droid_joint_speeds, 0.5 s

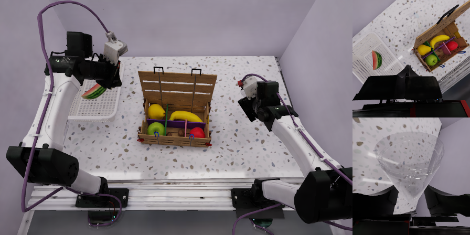R joints 6 71 50 -24 16 -32, 330 -333 150, 70 -21 -68, 29 -79 54, 71. L joints -3 88 94 -57 24 26, 367 226 269, 56 -43 -70, -61 -79 0, 0. Camera -118 14 850, 50 0 -87, 0 -100 0

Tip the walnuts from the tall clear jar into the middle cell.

[-0.35, 0.20, -0.28, 0.88, -0.22, 0.38, 0.37, 0.00, 0.00, 0.00, 0.00, 0.00, 0.00, 1.00]
